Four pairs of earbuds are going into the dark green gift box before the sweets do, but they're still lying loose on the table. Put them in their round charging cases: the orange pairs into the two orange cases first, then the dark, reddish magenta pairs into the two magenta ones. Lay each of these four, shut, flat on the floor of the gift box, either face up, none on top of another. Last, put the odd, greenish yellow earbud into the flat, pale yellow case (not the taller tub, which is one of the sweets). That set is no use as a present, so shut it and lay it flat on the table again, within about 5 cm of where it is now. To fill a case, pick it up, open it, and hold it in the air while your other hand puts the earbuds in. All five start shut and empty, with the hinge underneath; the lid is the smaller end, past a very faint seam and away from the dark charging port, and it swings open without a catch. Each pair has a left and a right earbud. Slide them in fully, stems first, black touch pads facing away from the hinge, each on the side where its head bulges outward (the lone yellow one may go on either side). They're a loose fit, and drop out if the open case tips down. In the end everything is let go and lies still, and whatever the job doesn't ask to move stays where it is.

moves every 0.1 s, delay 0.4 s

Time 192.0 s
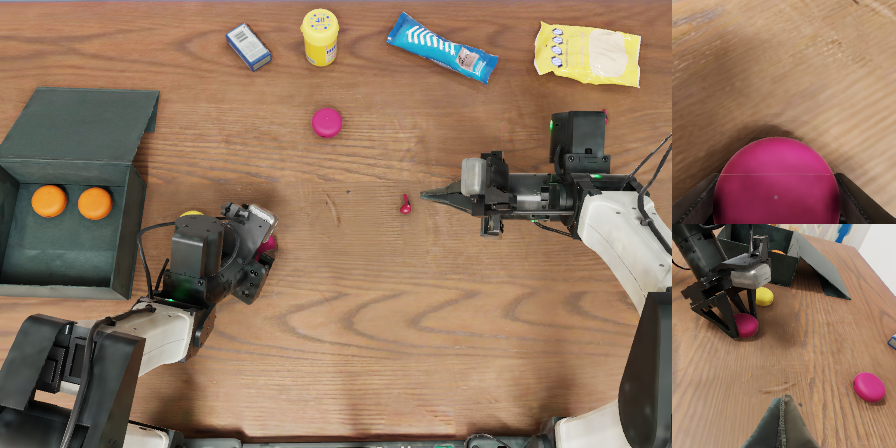C571 R526686327406530514507476597000 L471725322537572559585500447049

R497480503504499496500 L540461495524535486490
R493460505509498491500 L544451502527537484490
R483451504513497484500 L546452500526537481490
R472450498515495480500 L546454497525537480490
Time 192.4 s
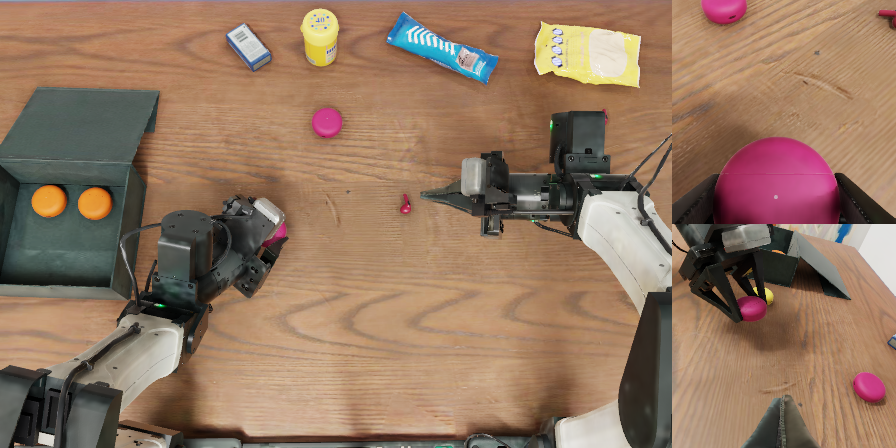C571 R526686327406530514507476597000 L477712324550557565576506435049

R465463491512496477500 L546460493521537479490
R465475491509498475500 L546465488517537478490
R465487493506500474500 L532483482505528485490
R464493495506500474500 L515502477493518494490
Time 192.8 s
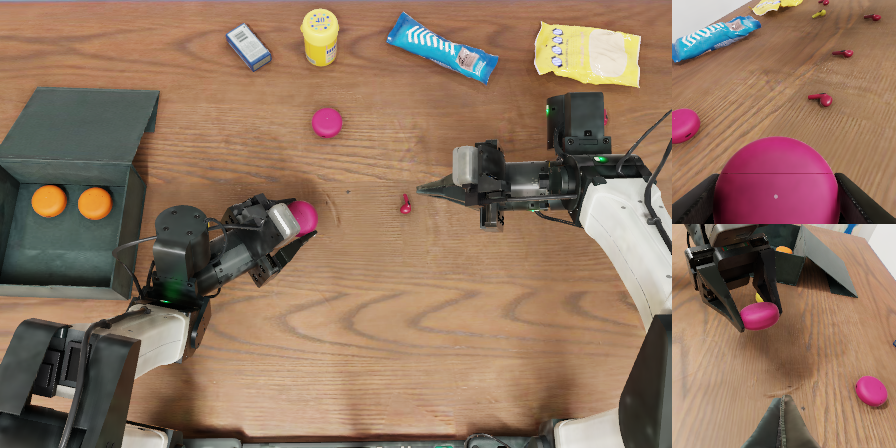C571 R522678325408538511502477597000 L490700325580527554551518416049

R465503500507501474500 L505501483493510498490
R466513505507501474500 L503497490498506498490
R483523505503503479500 L502495495500504499490
R500526503500505485500 L502495496501503499490
